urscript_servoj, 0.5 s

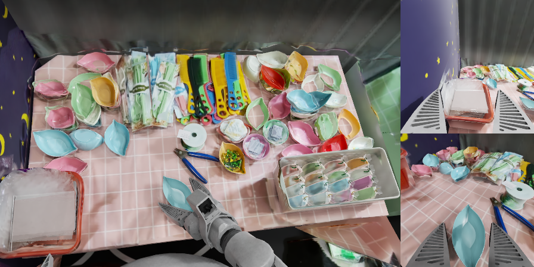R joints -61 -18 -17 -125 3 -61 17, 493 -55 30, 59 39 -70, 55 -83 0, 97. L joints 123 -18 -9 -167 4 25 -21, 348 270 252, 92 0 -38, 0 -100 1, 119. Camera 314 -5 941, 36 -14 -92, -12 -99 10
servoj([-1.0636, -0.3228, -0.2991, -2.1778, 0.0484, -1.0722, 0.2882]) # right
rq_move(49) # right
servoj([2.1401, -0.3110, -0.1575, -2.9214, 0.0694, 0.4427, -0.3602]) # left
rq_move(2) # left

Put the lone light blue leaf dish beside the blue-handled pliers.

servoj([-1.0614, -0.3207, -0.3022, -2.1739, 0.0393, -1.0760, 0.2835]) # right
rq_move(47) # right
